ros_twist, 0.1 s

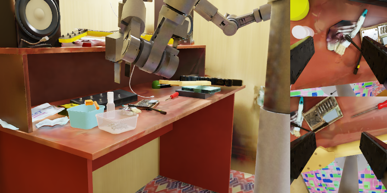R 521 -44 233, 5 20 -98, -12 -97 -20, 56. L 527 260 157, 25 -19 -95, 14 -96 23, 61. Camera -222 1051 285, 62 -77 -19, -78 -63 0

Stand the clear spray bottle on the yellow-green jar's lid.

right_twist: {linear: {x: 0.000, y: 0.000, z: 0.000}, angular: {x: 0.00, y: 0.00, z: 0.00}}
right_gripper: {position: 0.056}
left_twist: {linear: {x: -0.023, y: 0.032, z: -0.029}, angular: {x: 0.26, y: 0.05, z: 0.46}}
left_gripper: {position: 0.059}
